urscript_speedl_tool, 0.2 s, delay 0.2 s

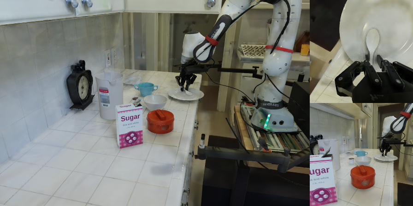R 186 495 1348, -5 99 13, -92 0 -39, 29. Camera 523, 0 40 92, 100 -1 0

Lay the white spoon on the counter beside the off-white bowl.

speedl(in_tool([0.000, 0.000, 0.000, 0.00, 0.00, 0.00]), a=5)
rq_move(254)
